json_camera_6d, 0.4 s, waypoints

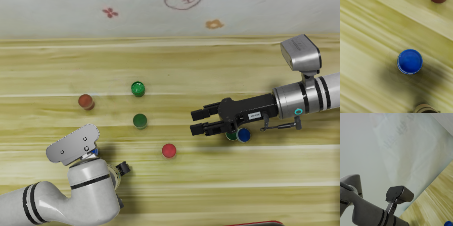R 55 15 635, -95 23 22, 8 -48 87, 46. L -134 144 812, -7 12 99, 86 -50 13, 35. Camera 863, 0 -23 -97
{"right": {"position": [0.055, 0.015, 0.635], "rotation": [-0.303, -0.846, -0.439, 0.083, -0.483, 0.872], "gripper": 0.046}, "left": {"position": [-0.134, 0.144, 0.812], "rotation": [-0.507, -0.859, 0.071, 0.859, -0.496, 0.127], "gripper": 0.035}}

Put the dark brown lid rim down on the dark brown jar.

{"right": {"position": [0.055, 0.015, 0.635], "rotation": [-0.303, -0.846, -0.439, 0.084, -0.482, 0.872], "gripper": 0.046}, "left": {"position": [-0.130, 0.147, 0.814], "rotation": [-0.498, -0.866, 0.051, 0.863, -0.490, 0.122], "gripper": 0.046}}
